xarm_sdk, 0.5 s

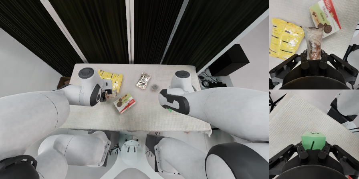R 305 -268 87, -23 -16 -96, -65 76 3, 66. L 317 239 115, 0 0 -100, -97 -25 0, 48. Camera 96 4 849, 37 2 -93, 9 -100 1
right.set_servo_cartesian([304.7, -267.7, 87.4, 178.3, -16.2, -139.1])
right.set_gripper_position(657)
left.set_servo_cartesian([317.2, 238.5, 114.7, 179.9, 0.2, -75.4])
left.set_gripper_position(482)

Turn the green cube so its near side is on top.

right.set_servo_cartesian([310.1, -301.8, 85.0, 178.4, -29.2, -141.4])
right.set_gripper_position(255)
left.set_servo_cartesian([316.6, 166.1, 114.2, 179.9, -0.2, -76.2])
left.set_gripper_position(479)
